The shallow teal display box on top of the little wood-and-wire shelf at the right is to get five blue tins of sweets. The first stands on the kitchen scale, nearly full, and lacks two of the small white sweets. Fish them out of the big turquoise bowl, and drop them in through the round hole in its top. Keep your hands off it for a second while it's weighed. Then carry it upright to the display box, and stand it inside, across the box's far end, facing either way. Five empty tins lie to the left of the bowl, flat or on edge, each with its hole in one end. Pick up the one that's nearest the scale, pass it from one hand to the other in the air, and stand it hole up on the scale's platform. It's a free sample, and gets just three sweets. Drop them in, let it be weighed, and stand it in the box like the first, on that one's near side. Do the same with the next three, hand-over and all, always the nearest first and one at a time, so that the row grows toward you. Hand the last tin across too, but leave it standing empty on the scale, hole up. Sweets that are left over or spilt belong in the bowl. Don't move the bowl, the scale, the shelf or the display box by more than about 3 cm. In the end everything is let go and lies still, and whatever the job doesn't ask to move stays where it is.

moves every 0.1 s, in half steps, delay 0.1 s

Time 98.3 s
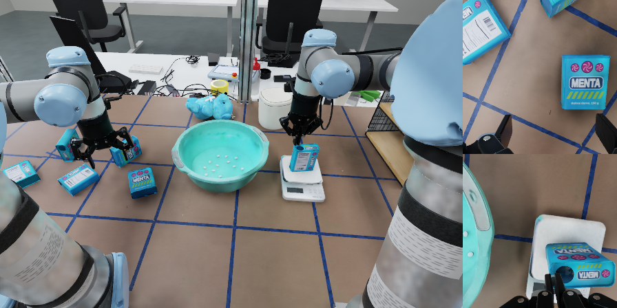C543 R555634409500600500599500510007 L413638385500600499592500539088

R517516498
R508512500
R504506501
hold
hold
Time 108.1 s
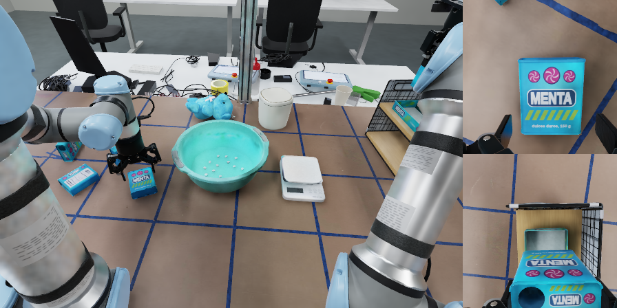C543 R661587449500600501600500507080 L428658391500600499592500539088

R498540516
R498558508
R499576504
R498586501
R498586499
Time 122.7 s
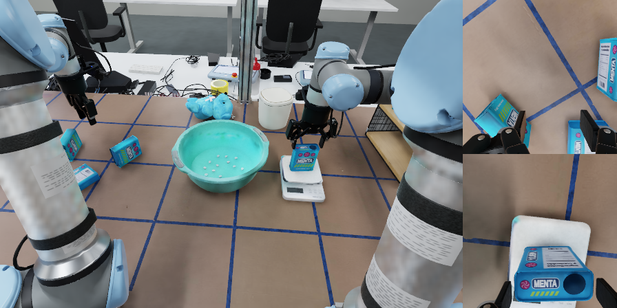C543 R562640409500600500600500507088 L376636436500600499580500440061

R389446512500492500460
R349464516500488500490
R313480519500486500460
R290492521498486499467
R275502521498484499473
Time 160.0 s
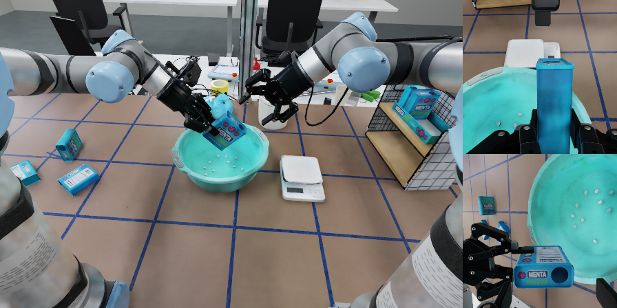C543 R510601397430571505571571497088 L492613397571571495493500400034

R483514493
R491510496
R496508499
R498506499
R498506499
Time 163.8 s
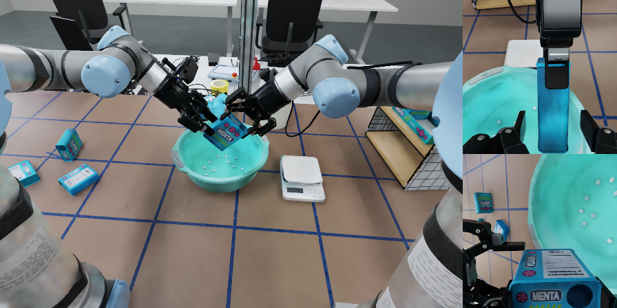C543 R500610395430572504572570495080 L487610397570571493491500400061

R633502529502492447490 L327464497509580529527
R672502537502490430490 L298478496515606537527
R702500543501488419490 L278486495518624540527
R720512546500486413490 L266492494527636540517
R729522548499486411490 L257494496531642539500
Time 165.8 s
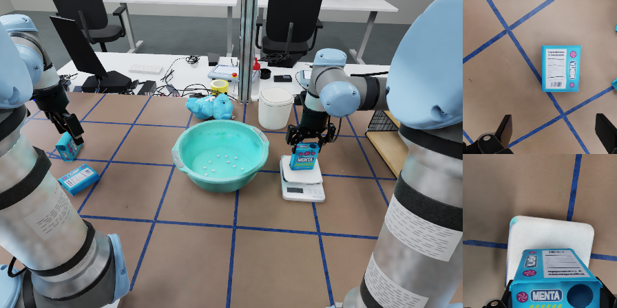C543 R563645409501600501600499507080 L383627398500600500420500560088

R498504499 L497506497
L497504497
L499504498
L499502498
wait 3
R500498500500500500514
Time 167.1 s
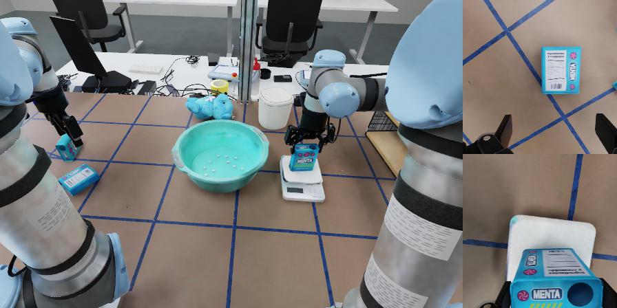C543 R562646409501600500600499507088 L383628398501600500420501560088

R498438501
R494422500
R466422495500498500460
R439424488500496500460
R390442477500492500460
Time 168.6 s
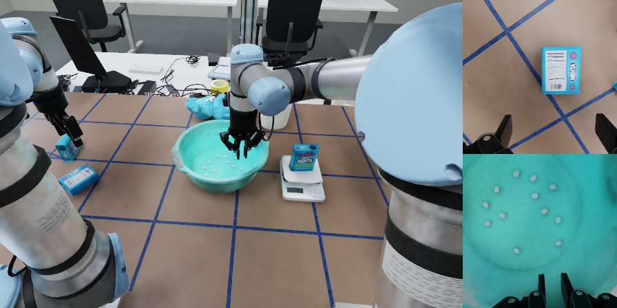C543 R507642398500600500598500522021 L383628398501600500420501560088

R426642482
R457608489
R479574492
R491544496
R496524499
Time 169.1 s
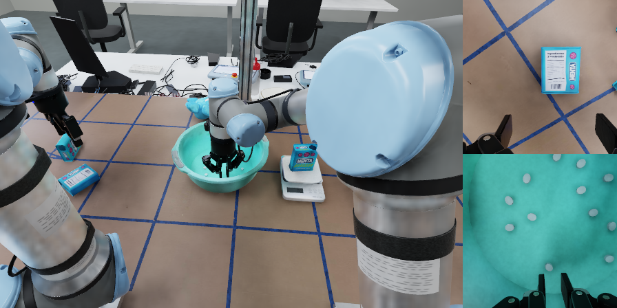C543 R495660395500600500597500525021 L383628398500600500420501560088

R498514499
R498508499
R500504500
hold
hold
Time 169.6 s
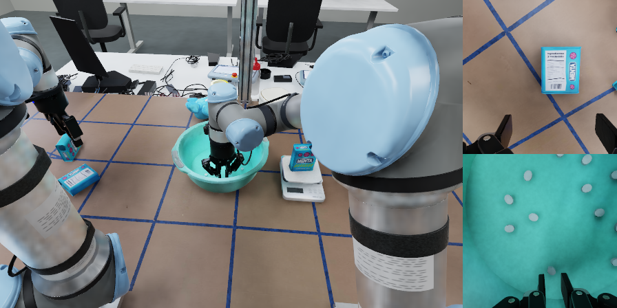C543 R495663395500600500597500525021 L383628398500600500420501560088

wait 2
R499502502
R498506506
R498516506
R498528506
R499532504
R499536504
R502530501
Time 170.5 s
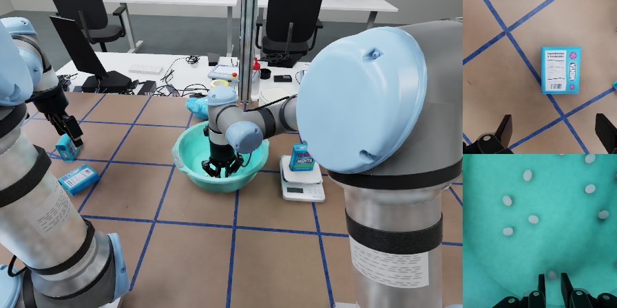C543 R495665396500600500597500525021 L383628398500600500420501560088

R502522501
R502512501500500500479
R500504500500500500479
R500500500500500500479
R500498500500500500481
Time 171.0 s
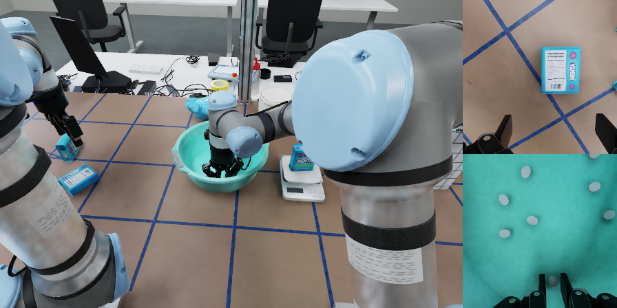C543 R495668396500600500597500525007 L383628398500600500420501560088

R500498500500500500494
R500498500500500500494
R500484500500500500494
R500470500
R514428504
R527388509
R568348516502504501494
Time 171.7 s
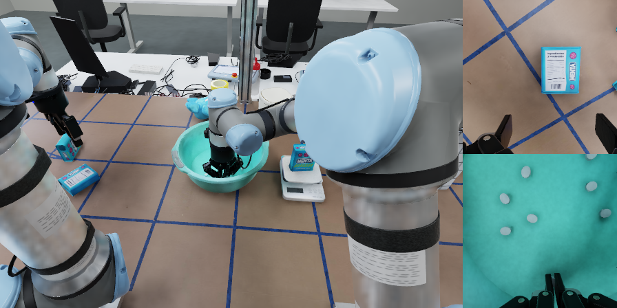C543 R496664395500600499597500525007 L383628398500600500420501560088

R605320524502506501494
R651326532502510501494
R683340536502512501494
R707380538500514500494
R721418540500516500494
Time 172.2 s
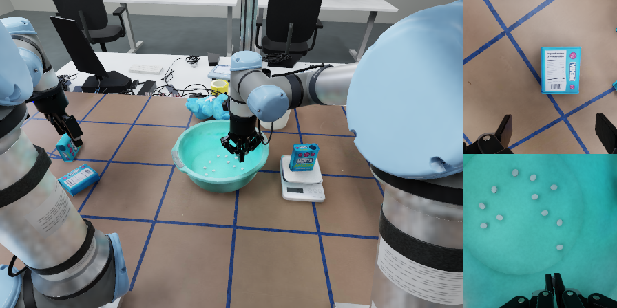C543 R512642400500600500598500521007 L383628398500600500420501560088

R727452540500516500494
R729472540500516500494
R719486540500516500494
R710492537500514500494
R676496530500512500494
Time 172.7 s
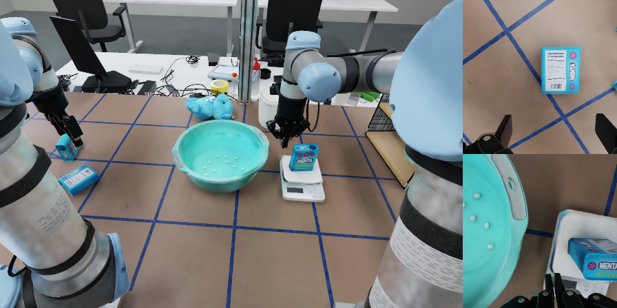C543 R549634407500600500599500512007 L383628398500600500420501560088

R645498524500510500494
R601506516500506500494
R565516511
R535518507
R519518505
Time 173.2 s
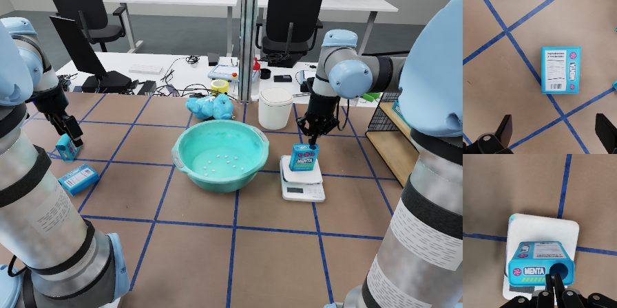C543 R567634410500600500600500508006 L383628398500600500420501560088

R510516503
R504510501
R502506501
hold
hold
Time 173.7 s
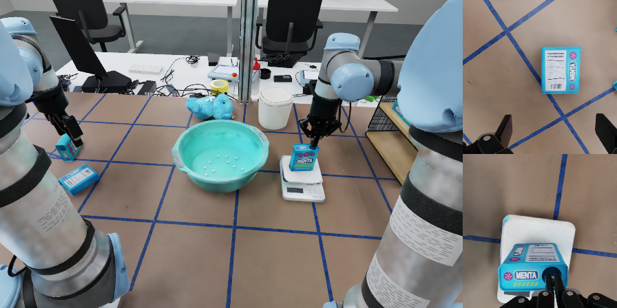C543 R568636410500600500600500508006 L383628398500600500420501560088

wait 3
R500500500500500500515
R500500500500500500515
R500492500500500500515
R500482500500500500515
R485480502
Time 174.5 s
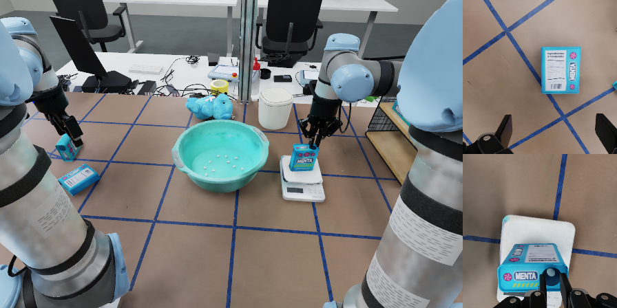C543 R568636410500600499600500508021 L383628398500600500420501560088

R472476505
R429480510502496501500
R393484515
R345490521502492501500
R313496525500490500500
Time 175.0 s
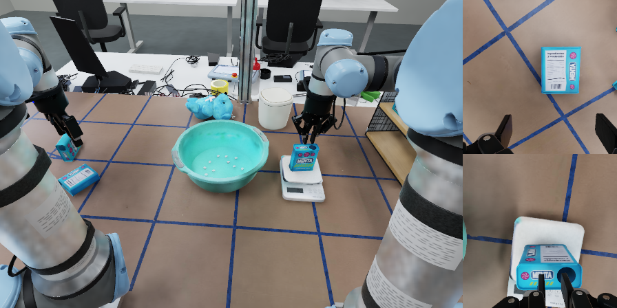C543 R559634411500600500600500510021 L383628398500600500420501560088

R290498527500488500500
R275498527500486500500
R269498528500486500500
R265498529500486500500
R265512529500486500500
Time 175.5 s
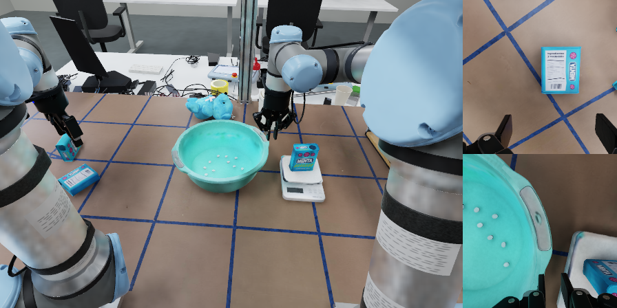C543 R530633415500600500599500516021 L383628398500600500420501560088

R265526529500486500500
R278568526500486500500
R291604525500488500500
R327636520500490500500
R361654517500492500500
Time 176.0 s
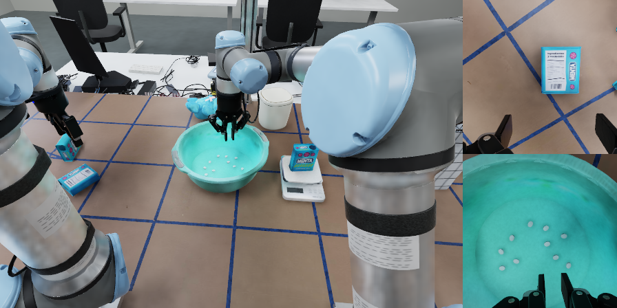C543 R494642420500600500597500523021 L383628398500600500420501560088

R406642510
R441622505
R466586503
R483554502
R492530500
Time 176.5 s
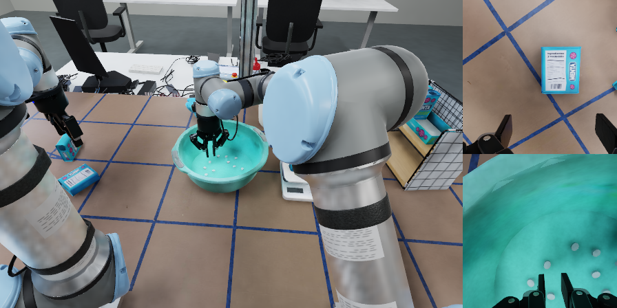C543 R482661421500600500597500525021 L383628398500600500420501560088

R496516499
R498508499
R498504499
hold
hold
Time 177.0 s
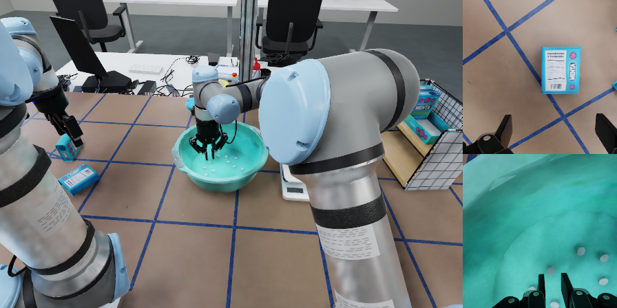C543 R482663421500600500597500525021 L383628398500600500420501560088

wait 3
R499502502
R501506504
R501516504
R501528504
R501532502
R501536502
R502532501
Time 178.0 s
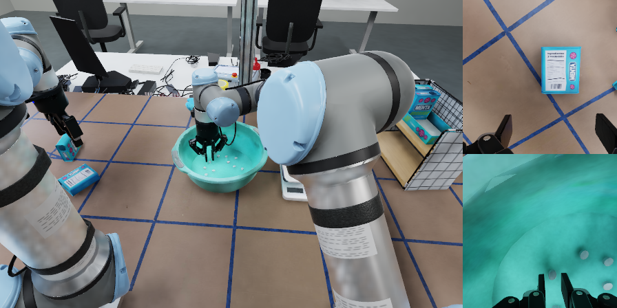C543 R481666422500600500597500525021 L383628398500600500420501560088

R502524501
R502514501500500500479
R502504501500500500479
R502500501500500500479
hold
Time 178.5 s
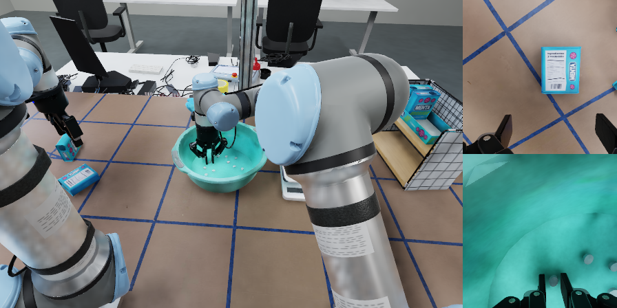C543 R481668422500600500597500525007 L383628398500600500420501560088

R502500501500500500493
R502500501500500500493
R502486501500500500493
R500470500
R515428498
R528386497
R569346491502504501493
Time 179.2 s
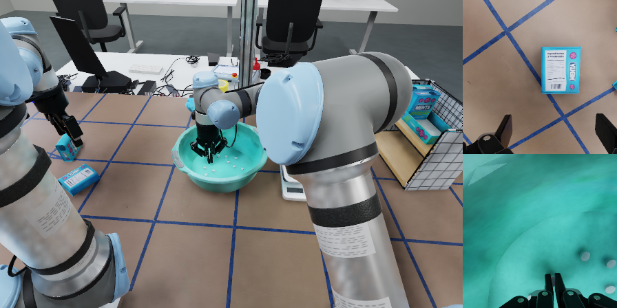C543 R483664421500600499597500525007 L383628398500600500420501560088

R605320486502506501493
R651326478500510500493
R685342473500512500493
R709382469500512500493
R722418466500512500493
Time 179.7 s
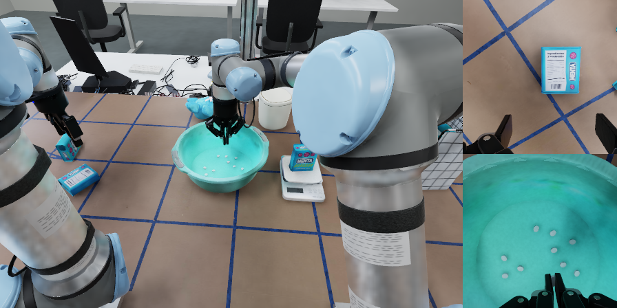C543 R503640419500600500598500521007 L383628398500600500420501560088

R727450465500514500493
R729472464500514500493
R731484464502514501493
R731492464502514501493
R718494467502512501493
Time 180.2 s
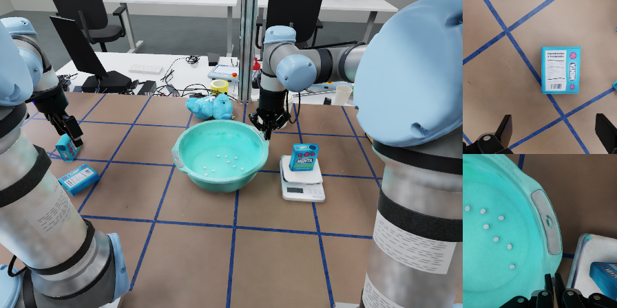C543 R537634414500600500599500514007 L383628398500600500420501560088

R705496468500512500493
R666498474500510500493
R634498480500508500493
R588508486
R556516492
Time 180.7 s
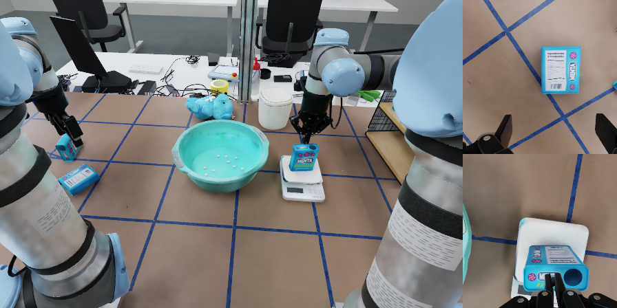C543 R564634410500600500600500509007 L383628398500600500420501560088

R530518496
R515516498
R506510500
R502506499
R500504500
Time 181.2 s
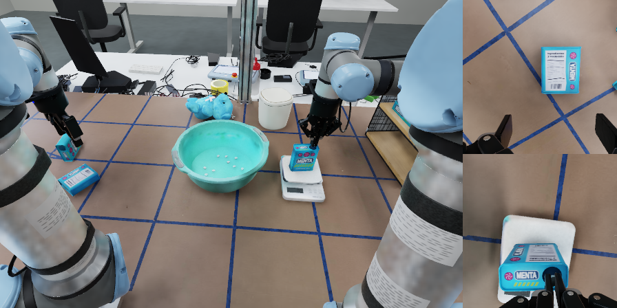C543 R568636410500600500600500508007 L383628398500600500420501560088

hold
hold
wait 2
R500500500500500500514
R500500500500500500514
R500490500500500500514
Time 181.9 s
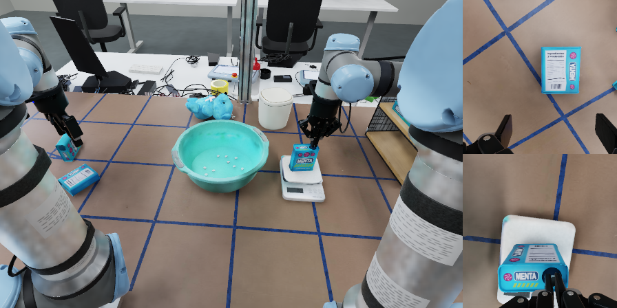C543 R568636410500600500600500508007 L383628398500600500420501560088

R500482500500500500514
R485480502
R472476505500502500500
R430480513502506501500
R393486519502508501500
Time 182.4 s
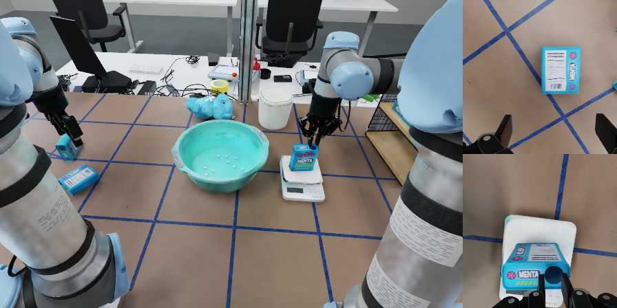C543 R566634410500600500600500508021 L383628398500600500420501560088

R348492528500512500500
R316496532500514500500
R292498536500514500500
R279498537500516500500
R273518537500516500500
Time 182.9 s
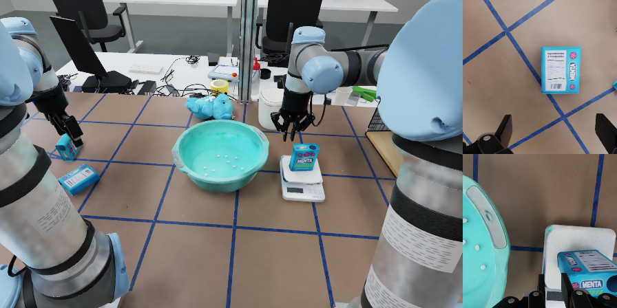C543 R544634414500600500600500502021 L383628398500600500420501560088

R270536538500516500500
R286580534500516500500
R301618532500514500500
R342642524500512500500
R377656519500508500500
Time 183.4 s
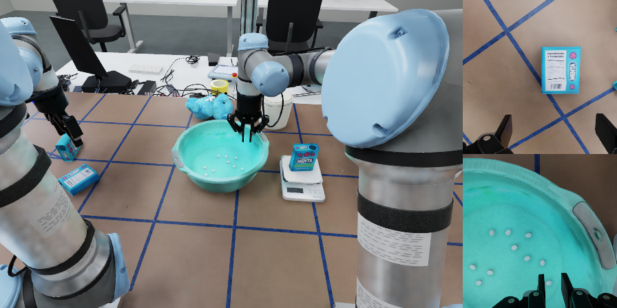C543 R511642420500600500600500494021 L383628398500600500420501560088

R420634512
R452610508
R474572504
R487544503
R494524500
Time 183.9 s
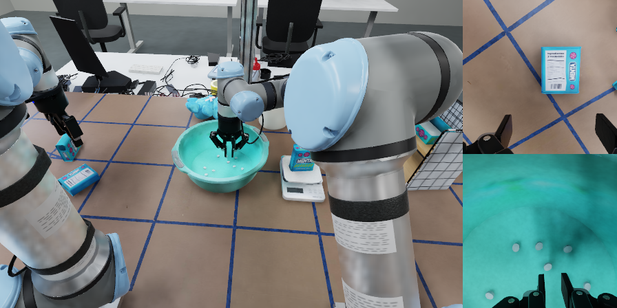C543 R499660422500600500600500491021 L383628398500600500420501560088

R496512499
R498506499
hold
hold
hold
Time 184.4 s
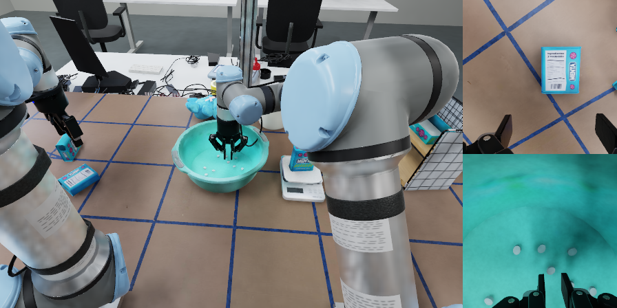C543 R499663422500600500600500491021 L383628398500600500420501560088

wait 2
R501504502
R501508504
R501518504
R501528504
R501532502
R501536502
R502530501
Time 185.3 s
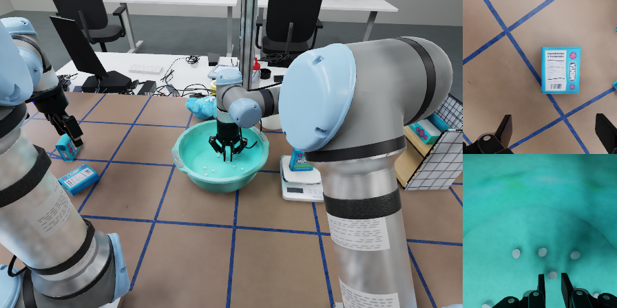C543 R498666422500600500600500491021 L383628398500600500420501560088

R502522501
R502512501500500500479
R502502501500500500479
R502500501500500500479
R502498501500500500480
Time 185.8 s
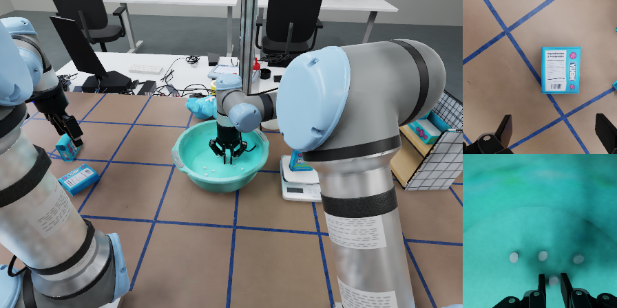C543 R498669422500600500600500491014 L383628398500600500420501560088

R502498501500500500493
R502498501500500500493
R499484502500500500493
R499470502
R515426498
R528386497
R569346489502496501493
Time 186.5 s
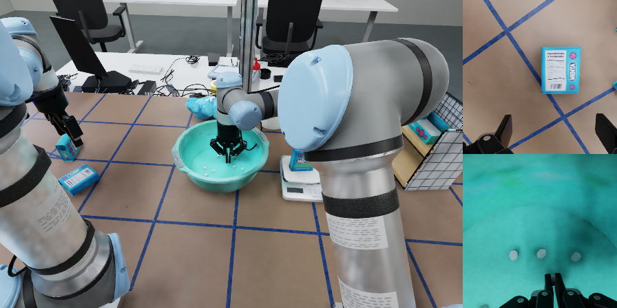C543 R500664422500600499600500491008 L383628398500600500420501560088

R606318483502492501493
R650326474502488501493
R685340466500486500493
R707382462500484500493
R720416457500484500493
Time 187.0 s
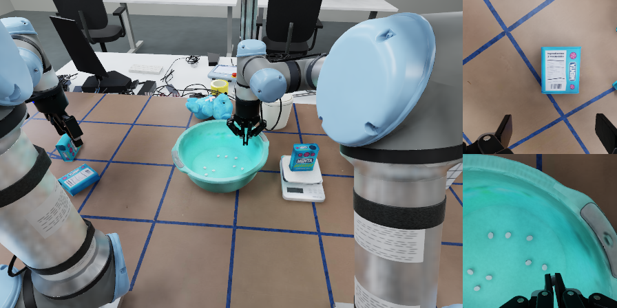C543 R519640419500600500600500496008 L383628398500600500420501560088

R725450456500484500493
R727472455500484500493
R710484458500484500493
R694492463502486501493
R653496470502488501493
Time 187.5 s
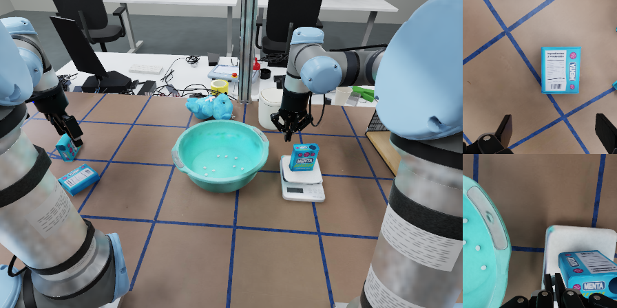C543 R553634413500600499600500505008 L383628398500600500420501560088

R618498477502492501493
R576508485
R546518491
R524518494
R511514497
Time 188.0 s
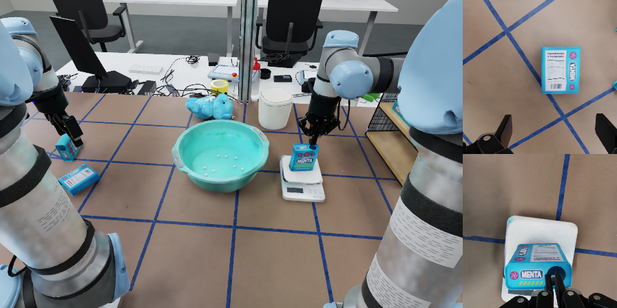C543 R567635410500600500600500508008 L383628398500600500420501560088

R504508499
R502504501
hold
hold
hold
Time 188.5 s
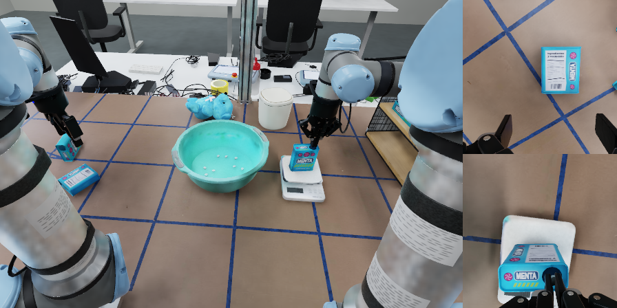C543 R568636410500600500600500508007 L383628398500600500420501560088

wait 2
R500500500500500500514
R500500500500500500514
R494498498500500500540
R488498499500500500540
R476496498500500500540
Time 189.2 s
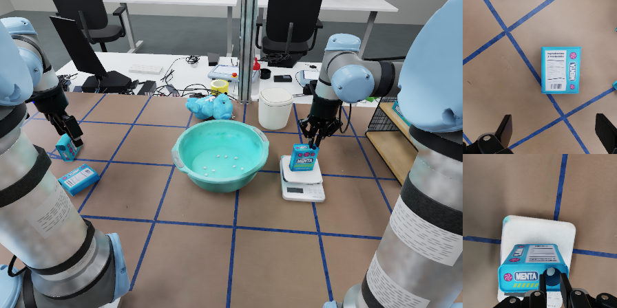C543 R568636410500600500600500508021 L383628398500600500420501560088

R464494497500500500540
R466494497500500500540
R469494498500500500540
R480496499500500500529
R488498499500500500526
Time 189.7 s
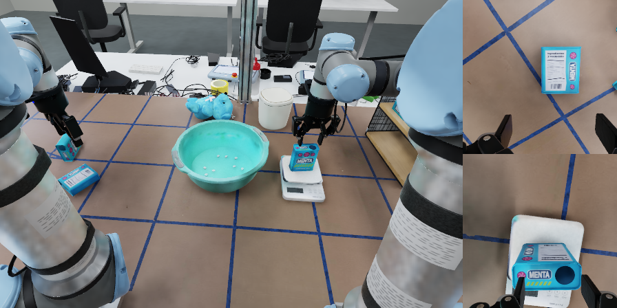C543 R563636409500600500600500508070 L383628398500600500420501560088

R494498500500500500510
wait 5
R500506500
R500510500
R500524500
R500538500
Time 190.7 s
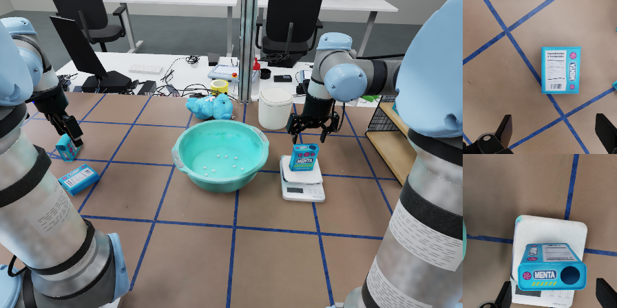C543 R562636410500600500600500508088 L383628398500600500420501560088

R501552498
R501560498
R501556498
R501550498
R501536498
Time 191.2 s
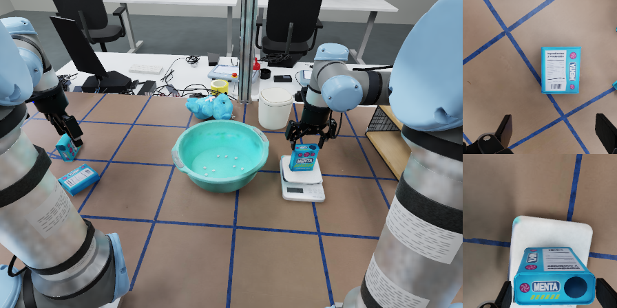C543 R562644410500600500600500508088 L383628398500600500420501560088

R501526498
R500514500500500500491
R500508500500500500491
R500502500500500500460
R501498498500500500460
